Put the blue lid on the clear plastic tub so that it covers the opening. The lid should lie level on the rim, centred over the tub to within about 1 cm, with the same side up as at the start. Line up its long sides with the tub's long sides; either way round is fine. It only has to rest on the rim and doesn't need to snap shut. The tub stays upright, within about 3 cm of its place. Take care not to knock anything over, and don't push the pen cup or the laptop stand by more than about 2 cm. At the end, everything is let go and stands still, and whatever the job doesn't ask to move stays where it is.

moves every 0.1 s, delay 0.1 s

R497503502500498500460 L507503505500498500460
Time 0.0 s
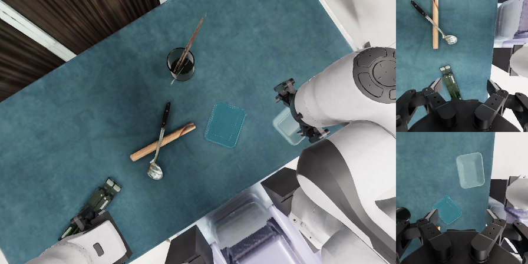C587 R555656269503600497554496416085e615568171 L448655202503600499553498415085e510568102

R495506504499497501460 L514506509501496500460
R491511508499494501460 L526512517501494499460
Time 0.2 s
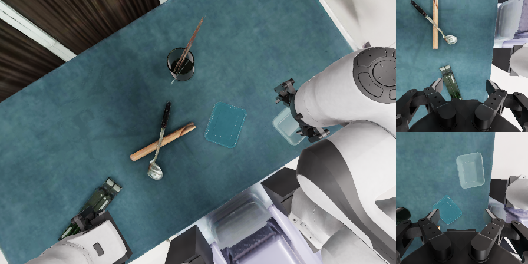C587 R555656269503600497554496416072e615568171 L448655202503600499553498416073e510568103

R486517511498491502468 L536517523502492499467
R486518511498491502477 L535520521501492499476
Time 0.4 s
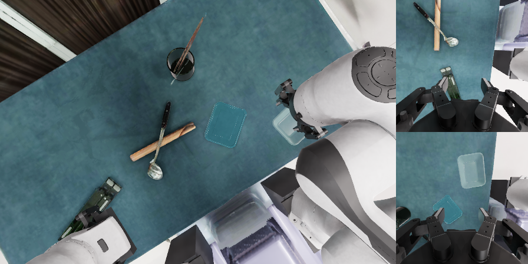C587 R554657270503600497556496417059e615567172 L451656204503600500555499417059e510568103

R484520511497490502486 L537522521501491499485
R483520512497490503495 L537523522501490498494
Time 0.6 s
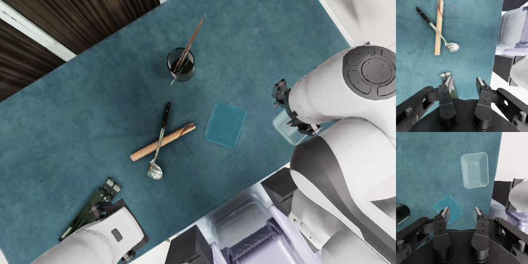C587 R553659271503600497559496420043e613566175 L456658208503600501558499419043e510568103

R482520513496489503500 L539524524502489498500
R485515511497491503500 L530520518501491498500
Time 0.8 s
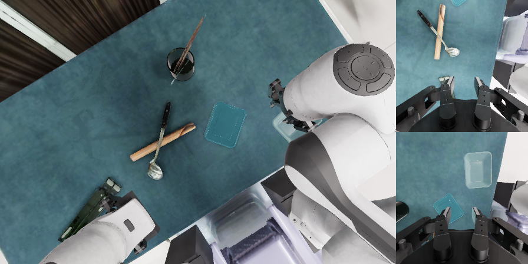C587 R551662273502600497563496422040e612565178 L462660211503600502562500422040e509568104

R484516511496491503500 L531521518501491498500
R483517512497490504500 L533522519501490498500
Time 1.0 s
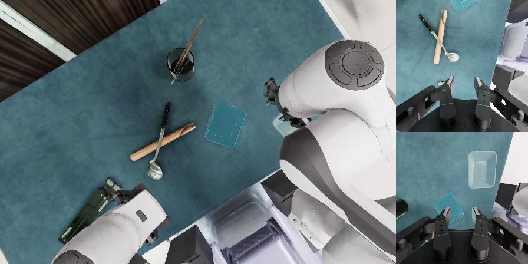C587 R549664274502600496566496425040e611564181 L466662214504600503565500424040e509567105

R482519513496489504500 L538524523502489498500
R485516511497492503500 L530521517501491499500
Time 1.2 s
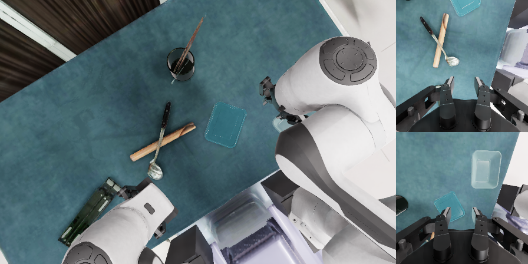C587 R547666275501600495570496428040e609563184 L471664217504600505569500427040e508566107

R485518511497492503500 L531522517501491499500
R484520512497491503500 L532524518501490498500
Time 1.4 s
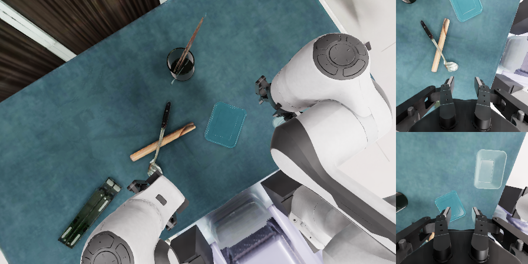C587 R546668277500600494572496431040e608562187 L475667220504600506571501430040e508566109

R482522512496489503500 L536526521501488498500
R485519510497491503500 L529523516501491498500
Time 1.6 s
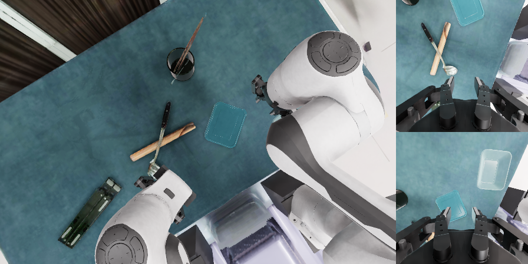C587 R544671278499600494576496435040e606561191 L481669224505600507576501435040e507565111

R485521511497491503500 L530525517501491498500
R485523512497490503500 L531526518501490498500
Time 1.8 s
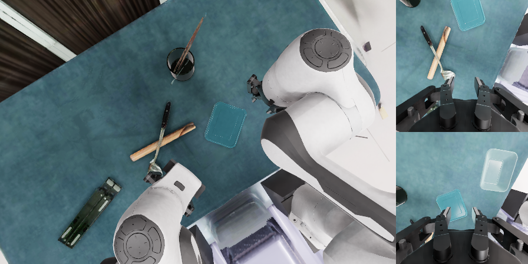C587 R542673279499600493579496439040e604561194 L485672227505600508578501437040e507564114

R484526513497489503500 L535529521501488498500
R486521511497492503500 L529525515500491498500
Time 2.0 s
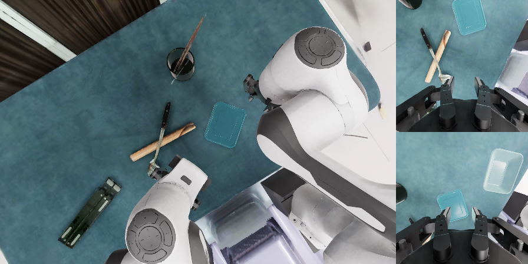C587 R541675280498600492581497442040e602560196 L488674229505599509580502440040e506563116

R486524511497492503500 L529527516500491497500
R486527512497491503500 L530529519501490497500
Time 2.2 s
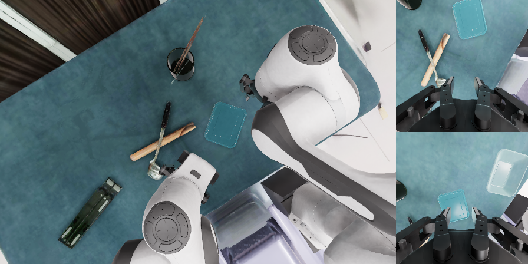C587 R539679282498600491584497445040e599560200 L493678231504599510583502445040e506562121

R485531512497490503500 L533532522502489497500
R488526510497492502500 L528526517501492497500
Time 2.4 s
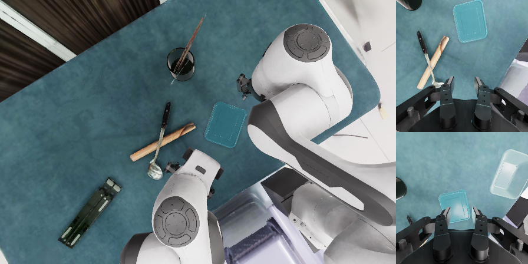C587 R537682283497599490586498449040e597560203 L497682234504599512586503449040e505562125

R488529510497492502500 L528529517500492497500
R487533511498491503500 L527532518500491497500
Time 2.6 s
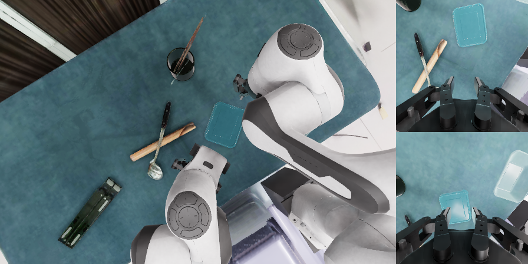C587 R537685284497599489588497452040e595560206 L500685235504599513587503451040e504561128

R486537511498491503500 L529538520501490497500
R489532509498493502500 L523532516500492498500
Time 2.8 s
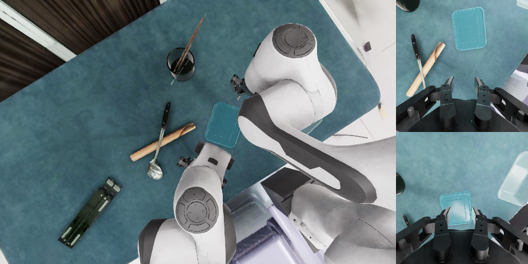C587 R535688285496599488589498455040e592561209 L503688238504599514589502455040e503561133

R490535509498493502500 L520536515499493498500
R490535510498493502500 L517536516499493498500
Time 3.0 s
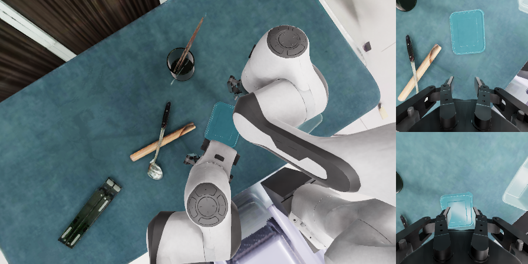C587 R534693285496599487591498458040e589561213 L507693239504599515591502458040e501561139

R491535509498493502500 L516536516500493498500
R492534509499494502500 L516535514500494497500
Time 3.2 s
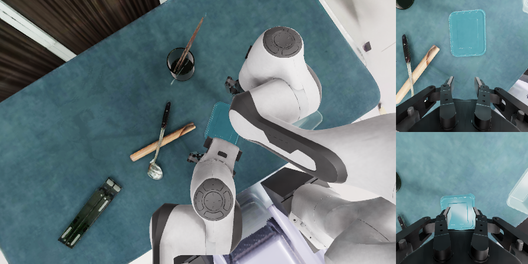C587 R533697286495599486592499461040e586562216 L509697241503599515592503461040e499561144

R493526507499496501500 L513527511500495496500
R494523506499497501500 L511523509499496497500
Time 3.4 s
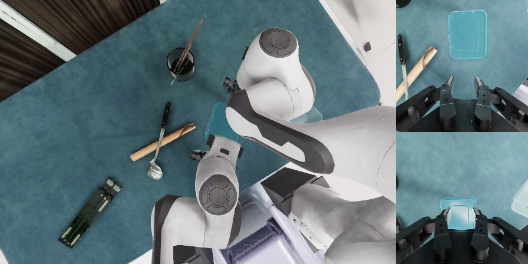C587 R532701287495599485593499464040e583563219 L511702242503599516593503463040e497562150

R494519505 L509520507499497497500
R494518505 L508518507500498498500
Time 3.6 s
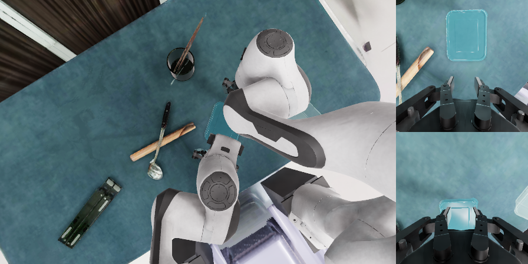C587 R532704287496599485593499464040e581564221 L512704243504599516593502465040e494563155

R495517504500498501500 L506517506
R495516504 L504516505
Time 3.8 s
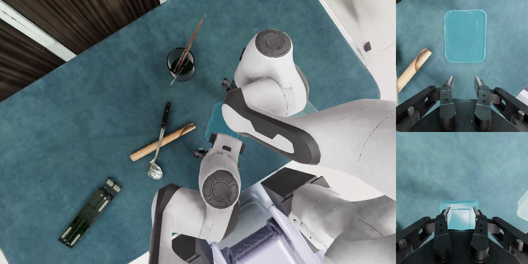C587 R532706288495599484594499465040e580565223 L513707244504599516594502465040e492564158

R495516503500497501500 L505515504499498498500
R495515503 L507515504
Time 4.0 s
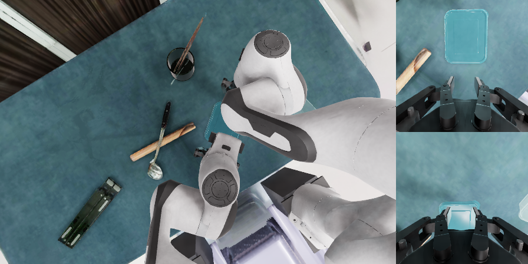C587 R532707288496599484594499465040e579566224 L513708244504599516594502465040e491564159

R495515503 L508514504
R495512502 L507511503
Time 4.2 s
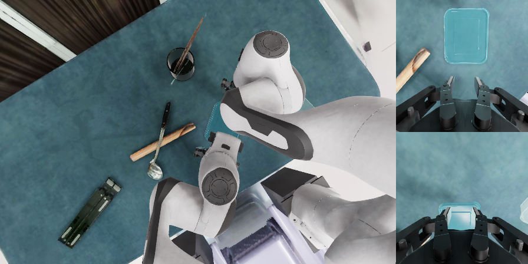C587 R532709288496599484594499466040e578566225 L513709245505599516594501466040e491565161

R495510502 L506509502
R495508501 L504507502
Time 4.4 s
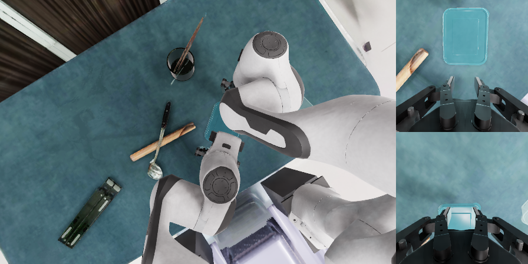C587 R532710288496599484594499466040e578566225 L514710245505599516594501466040e490566163

R495506501 L503505502
R495506501 L503505502
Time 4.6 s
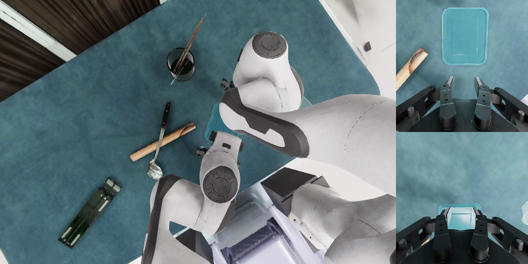C587 R531710288496599484594499466040e577567226 L514711245505599516594501466040e490566163

R495506501 L503505501
R496505501 L503504501
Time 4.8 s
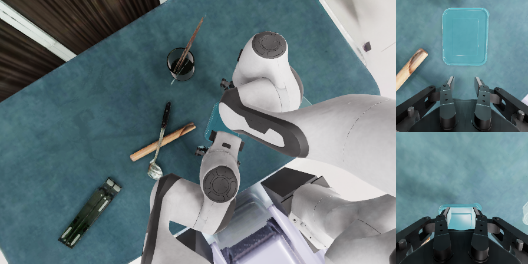C587 R531710288495599484594499467040e577567226 L514711245505599516594501466040e490566164

R498504501 L502503500
R499502501 L501502501
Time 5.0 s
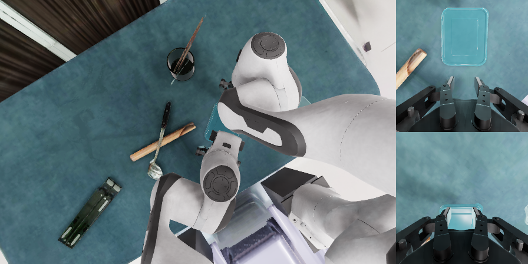C587 R530711289495599484594499467040e576567227 L515712245506599515594500467040e489566164

hold
hold
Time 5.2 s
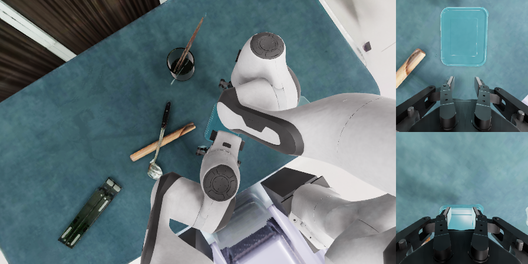C587 R530711289495599484595499467040e576567227 L515712245506599515594500467040e489566165

hold
hold
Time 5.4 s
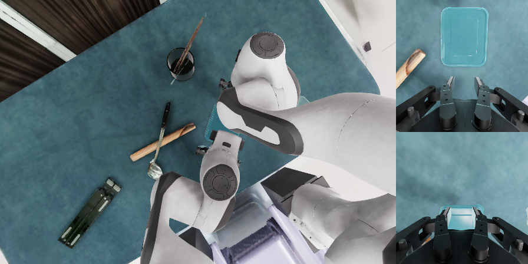C587 R530711289495599484595500467040e576567227 L515712246506599515594500467040e489567165

hold
R502506504 L501506504
R502513508 L502513510501499500500
R502521507 L503520510
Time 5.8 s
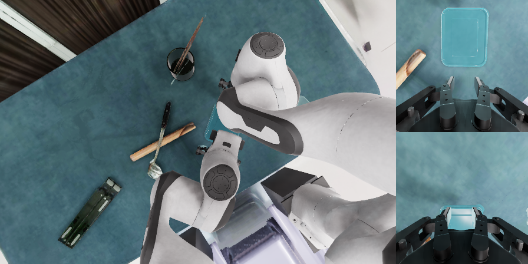C587 R530712289495599485595500467040e575568228 L515713246505599516594501467040e489567167

R502526505 L503526509
R502526503 L503526506
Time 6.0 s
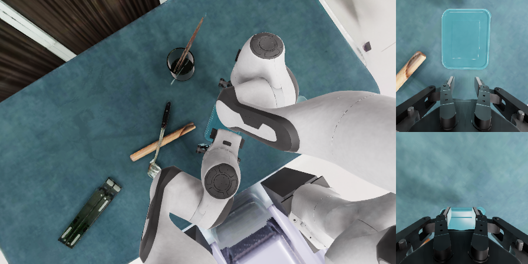C587 R530714290495599485595500467040e574569229 L515715247505598517594501467040e489568169

R501524501 L503524505
R500518501 L503518505
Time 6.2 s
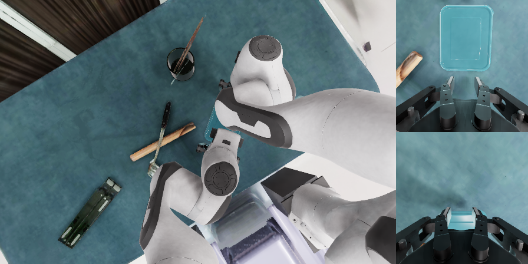C587 R530718290495599485594500467040e572570231 L515718248505599516595500467040e488570173

R499513501 L502513505
R499509502 L502508504
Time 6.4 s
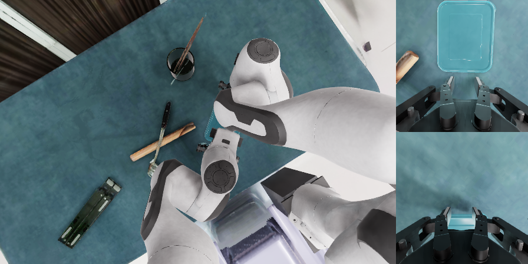C587 R530721289495599484595499467040e571571233 L515721248505599516595500467040e488572176

R500507502 L501506504
R500506502 L501504503
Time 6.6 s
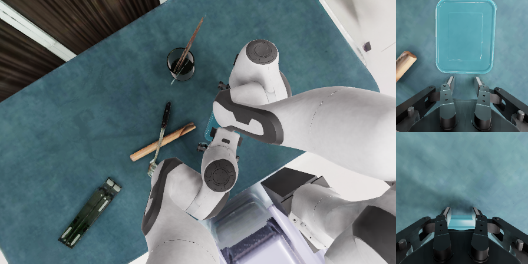C587 R530722289495599484595499467040e570572233 L515723248506599516595500467040e489573177

R501506502 L501504503
R501506502 L501505503
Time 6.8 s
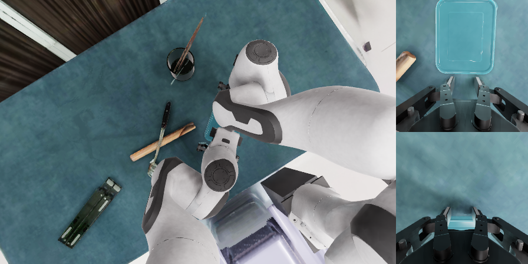C587 R530723289495599484595499467040e570572234 L515723248505599516595500468040e489573177

R500506501 L501506503
R500507501 L501507504
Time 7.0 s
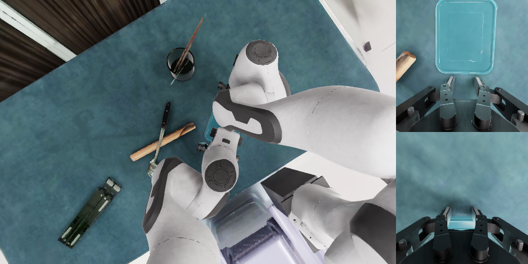C587 R530723289495599484595500467040e570572234 L515723248505599516595500468040e489573177

R500508500 L501508504
R500508499 L502508506
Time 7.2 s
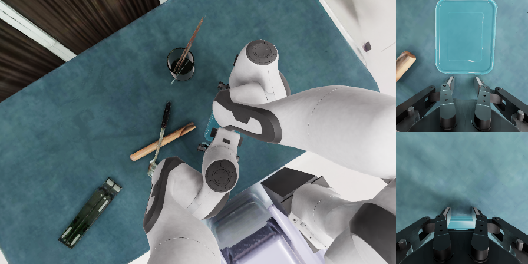C587 R530723289495599484595500467040e570572234 L516723248505599516595501467040e489573177

R499508497 L502508508
R499507496 L503508509
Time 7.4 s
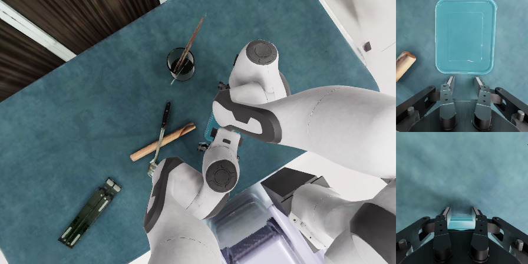C587 R530723289495599484595500467040e570572234 L516723248505599516595501467040e490573177

R498507494 L503507511
R498506493 L504507512
R497505491 L504506514
R497504491 L504504514
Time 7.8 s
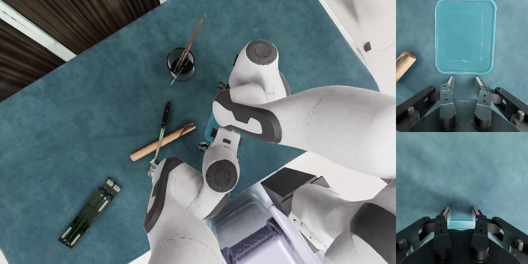C587 R530723289495599484595500467040e570572234 L516723248505599516595501467040e490573178

R497503490 L504503514
R497501490 L504501511
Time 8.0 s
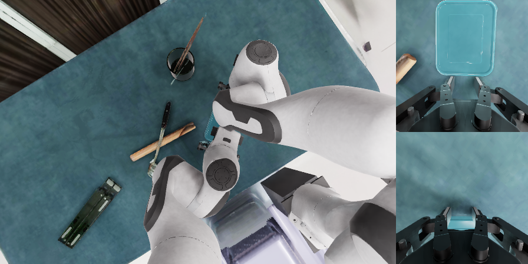C587 R530723289495599484595500467040e570572234 L516723250505598517595501467040e490573178

R500500500 L500500500500500500500
hold
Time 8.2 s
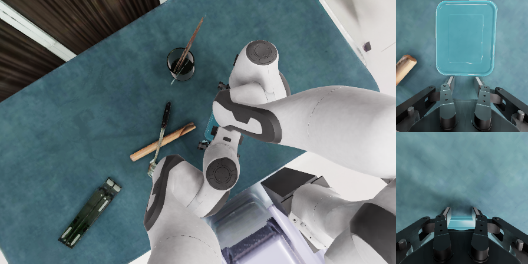C587 R530723289495599485595500467040e570572234 L516723250505598517595501467040e490573178

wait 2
R500503501 L500503498
R501506501 L499506497499500499500
R501507501 L500507497
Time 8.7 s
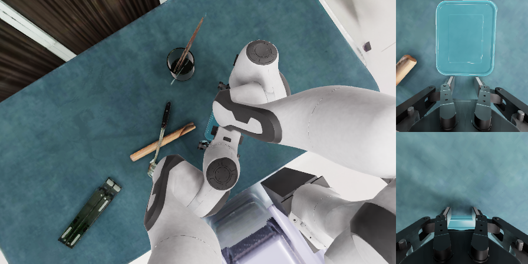C587 R530723289495599484594500467040e570572234 L516723250505598517594501467040e490573178

R501508500 L499508498
R500508499 L500508499
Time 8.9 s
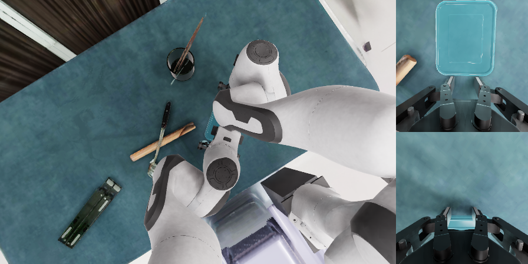C587 R530723289495599484594500467040e570572234 L516723250505598517594501467040e490573178

R499508497 L501508501
R499508496 L501508503
R498507494 L502507504
R498506492 L502507506
R497506491 L503506507
R497504491 L503504508
R497503490 L503503508
R497501490 L503501508
R497499490 L503499508
R497496490 L503496508
R497493490 L503493508
